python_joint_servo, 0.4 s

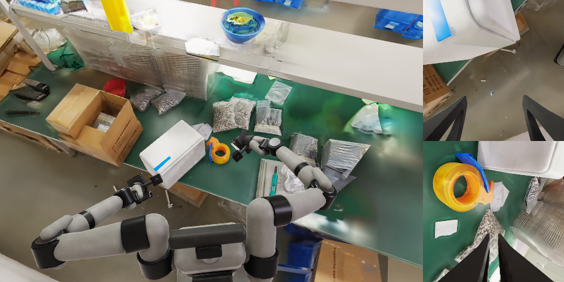R joints -40 58 -50 -94 -37 -25 -19, 525 -153 192, 48 57 -67, 40 54 74, 9. L joints -58 89 -86 -130 20 30 -6, 336 277 175, 47 -9 -88, -83 -38 -41, 63. Camera -118 -14 1281, 52 -2 -86, -8 -100 -2
right.servo_j([-0.701, 1.012, -0.869, -1.642, -0.646, -0.439, -0.337])
right.gripper.move(0.009)
left.servo_j([-1.006, 1.552, -1.502, -2.262, 0.357, 0.523, -0.106])
left.gripper.move(0.063)

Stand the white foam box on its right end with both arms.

right.servo_j([-0.629, 0.784, -0.784, -1.482, -0.657, -0.430, -0.257])
right.gripper.move(0.000)
left.servo_j([-0.935, 1.518, -1.480, -2.211, 0.425, 0.443, 0.063])
